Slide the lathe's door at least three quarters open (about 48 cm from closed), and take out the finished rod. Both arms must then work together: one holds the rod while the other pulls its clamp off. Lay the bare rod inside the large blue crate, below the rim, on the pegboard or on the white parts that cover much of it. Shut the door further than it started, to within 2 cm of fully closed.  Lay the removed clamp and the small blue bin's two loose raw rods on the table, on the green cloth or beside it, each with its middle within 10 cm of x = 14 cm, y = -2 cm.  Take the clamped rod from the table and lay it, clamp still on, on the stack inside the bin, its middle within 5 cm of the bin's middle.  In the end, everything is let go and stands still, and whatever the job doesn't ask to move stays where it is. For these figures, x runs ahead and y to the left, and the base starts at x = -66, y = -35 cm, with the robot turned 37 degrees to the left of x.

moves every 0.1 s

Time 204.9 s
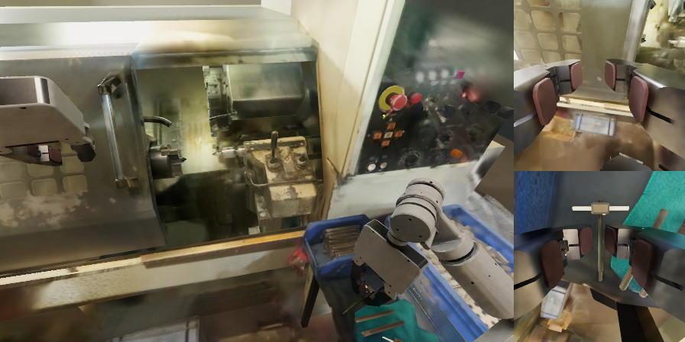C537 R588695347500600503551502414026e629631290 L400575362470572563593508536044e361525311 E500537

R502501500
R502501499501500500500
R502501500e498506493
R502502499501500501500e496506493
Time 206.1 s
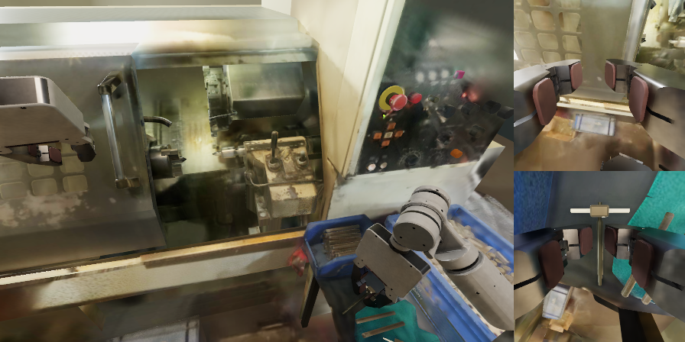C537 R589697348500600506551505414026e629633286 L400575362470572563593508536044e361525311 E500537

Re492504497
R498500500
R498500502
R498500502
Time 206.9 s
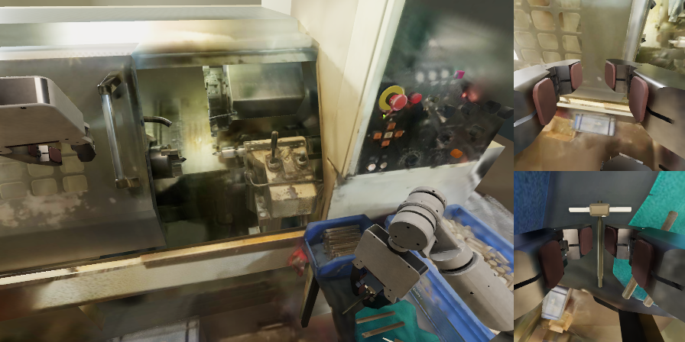C537 R588698347500600505551504414026e626635286 L400575362470572563593508536044e361525311 E500537

R499499502
R500500500e494502498
R501500498e494503497
R500500498
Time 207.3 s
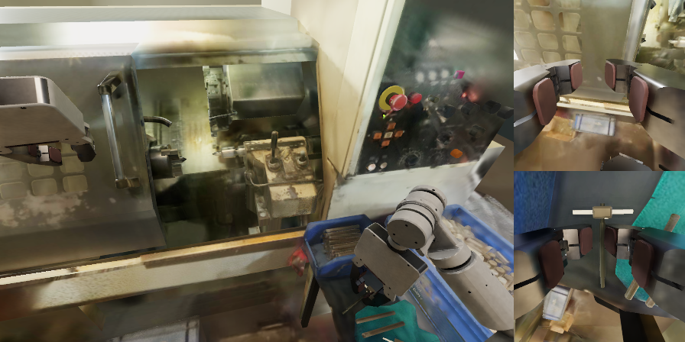C537 R589698349500600506551505414026e625635286 L400575362470572563593508536044e361525311 E500537

hold
hold
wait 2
R500500500
R500501499
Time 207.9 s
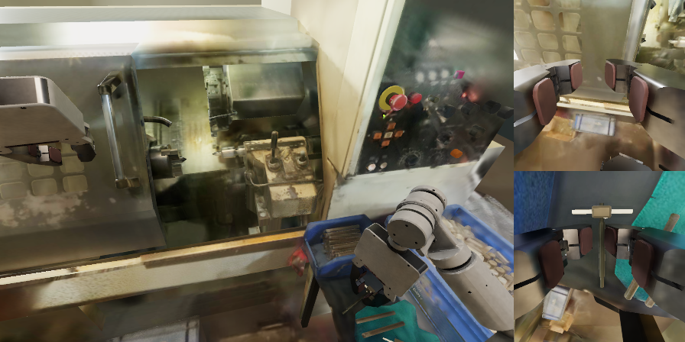C537 R589698348500600505551505414026e625635286 L400575362470572563593508536044e361525311 E500537

hold
hold
R500500500
R500501500
Re494501500
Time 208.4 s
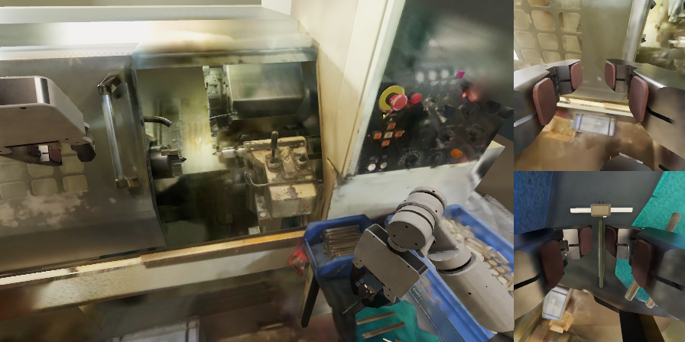C537 R589698348500600506551505414026e625635285 L400575362470572563593508536044e361525311 E500537

Re493501500
hold
R500500500
R500501501
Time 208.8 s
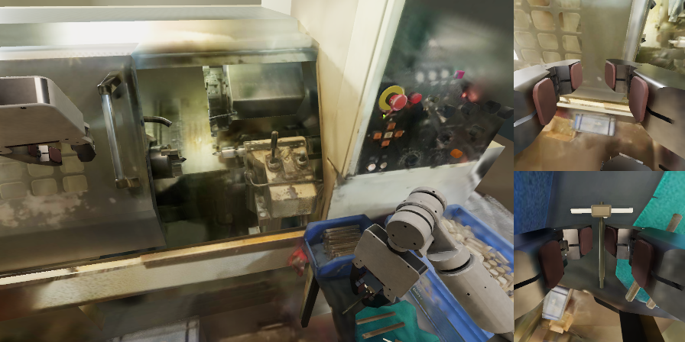C537 R588698348500600506551505414026e623636285 L400575362470572563593508536044e361525311 E500537

hold
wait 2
R500500500
Re494501499
R500501500e493502499
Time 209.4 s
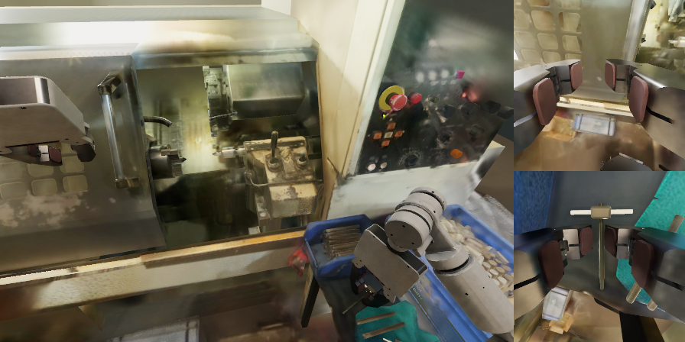C537 R589699349500600506551505414026e623636285 L400575362470572563593508536044e361525311 E500537

hold
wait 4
R500498500
R500497500
R500498500
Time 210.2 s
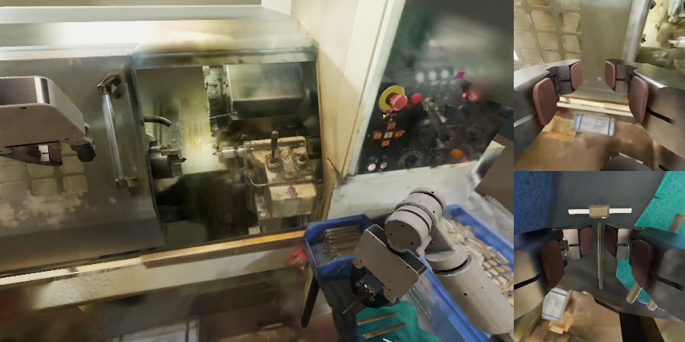C537 R589699348500600505551505414026e622637284 L400575362470572563593508536044e361525311 E500537

hold
hold
R500499500500500500495
R500499500500500500495
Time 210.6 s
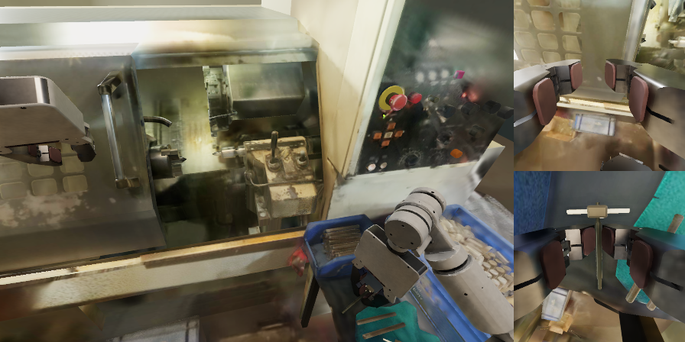C537 R589699348500600505551505414021e622637284 L400575362470572563593508536044e361525311 E500537

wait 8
R500500500
hold
R500501500
hold
hold
hold
hold
R500500500
R500501500e494502498
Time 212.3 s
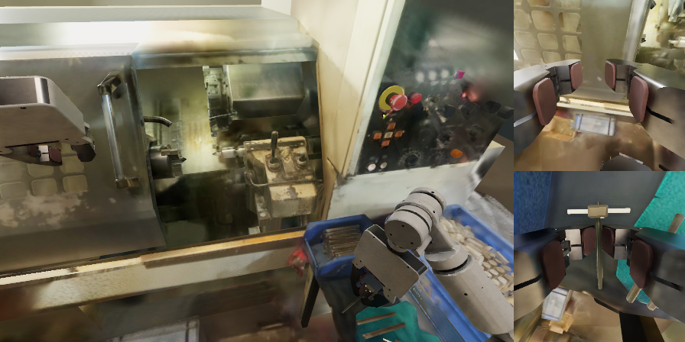C537 R589699348500600506551505414021e622637284 L400575362470572563593508536044e361525311 E500537

Re493502498
hold
hold
hold
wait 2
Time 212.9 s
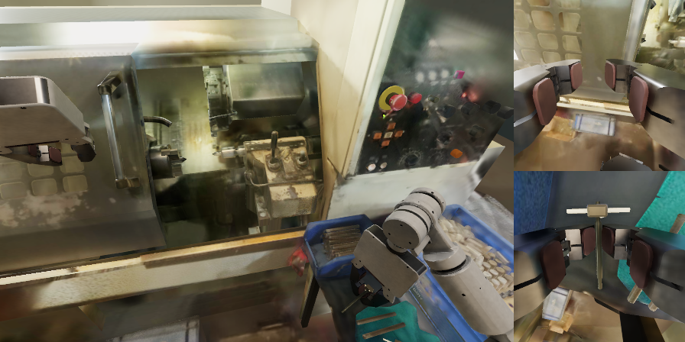C537 R588699348499600506551505414021e620637284 L400575362470572563593508536044e361525311 E500537

R500500500500500500495
R500500500500500500495
hold
hold
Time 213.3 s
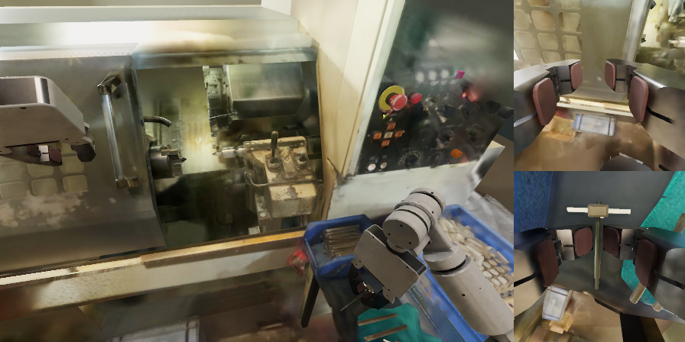C537 R588699348499600506551505414017e620637284 L400575362470572563593508536044e361525311 E500537

hold
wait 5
R500498500
R500497500
R500495501
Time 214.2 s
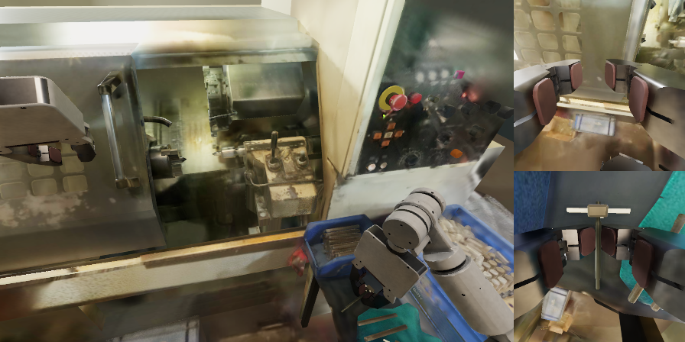C537 R589699348500600505551504414017e620637284 L400575362470572563593508536044e361525311 E500537

R500493501
R500487500
R500481500
R499488501
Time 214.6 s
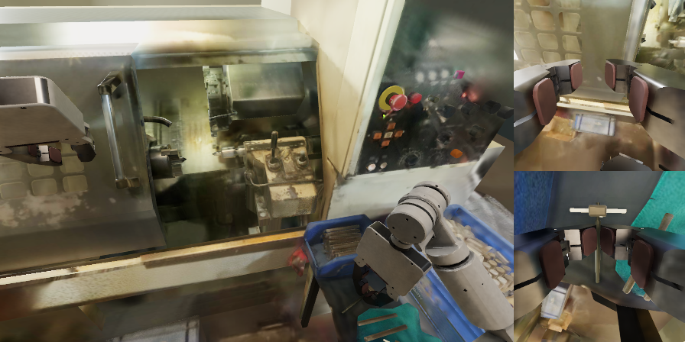C537 R589694347500600505552504414017e619636286 L400575362470572563593508536044e361525311 E500537

R499497502
hold
hold
hold
R500499500500500500511
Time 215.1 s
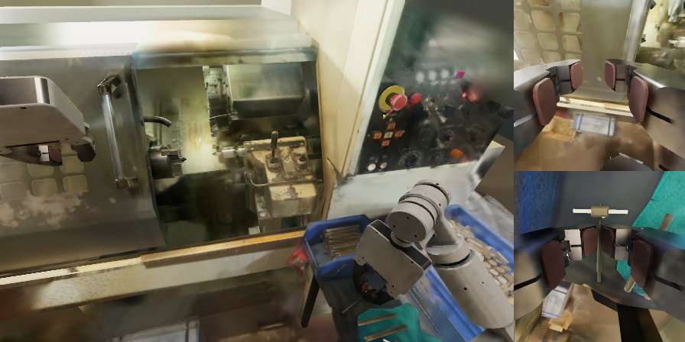C537 R589694348500600505552504414021e619636287 L400575362470572563593508536044e361525311 E500537

R500499500500500500511
hold
hold
hold
